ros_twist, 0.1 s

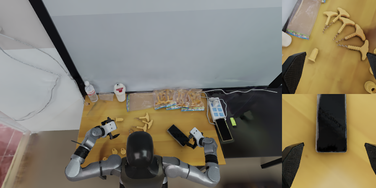R 196 -308 103, 49 42 -77, 64 -77 -1, 81. L 235 153 221, 48 -57 -67, -87 -39 -30, 81. Camera -163 -10 1152, 57 1 -82, -2 -100 -2

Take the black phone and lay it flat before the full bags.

finished: true
